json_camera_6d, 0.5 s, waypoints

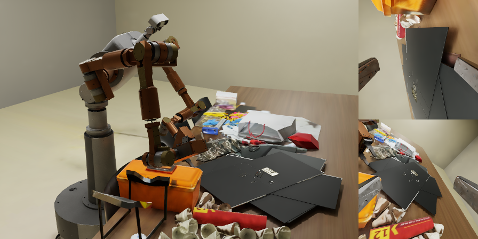R 77 111 1405, 61 -5 79, 73 -34 -59, 84. L 73 189 1803, 50 64 -59, -24 75 62, 84. Base. Camera 902, 0 -94 -34
{"right": {"position": [0.077, 0.111, 1.405], "rotation": [-0.297, -0.940, 0.169, 0.732, -0.337, -0.592], "gripper": 0.084}, "left": {"position": [0.073, 0.189, 1.803], "rotation": [-0.834, 0.166, -0.527, -0.240, 0.751, 0.616], "gripper": 0.084}, "base": [0.000, 0.000, 0.000]}

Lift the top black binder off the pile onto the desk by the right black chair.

{"right": {"position": [0.087, 0.109, 1.414], "rotation": [-0.306, -0.942, 0.139, 0.744, -0.328, -0.583], "gripper": 0.084}, "left": {"position": [0.071, 0.200, 1.800], "rotation": [-0.838, 0.169, -0.518, -0.230, 0.753, 0.617], "gripper": 0.084}, "base": [0.000, 0.000, -0.001]}
